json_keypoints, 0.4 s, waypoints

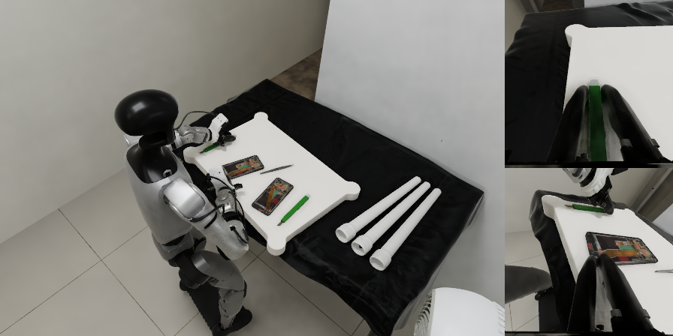R 230 63 56, 48 79 -38, 87 -38 31, 0. L 377 243 51, 86 0 -51, 1 -100 0, 16. Camera -189 -674 1015, 40 55 -73, 81 -59 0
{"right": {"points": [172.0, -31.8, 101.0, 221.2, 66.9, 52.7, 238.6, 59.3, 58.9]}, "left": {"points": [273.7, 242.0, 112.4, 376.7, 224.5, 50.8, 376.4, 260.5, 50.6]}}

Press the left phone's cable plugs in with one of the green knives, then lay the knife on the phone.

{"right": {"points": [171.8, -32.6, 101.0, 221.0, 64.7, 49.9, 238.5, 57.1, 56.1]}, "left": {"points": [272.4, 242.0, 119.7, 374.6, 232.4, 56.8, 374.5, 252.4, 56.7]}}
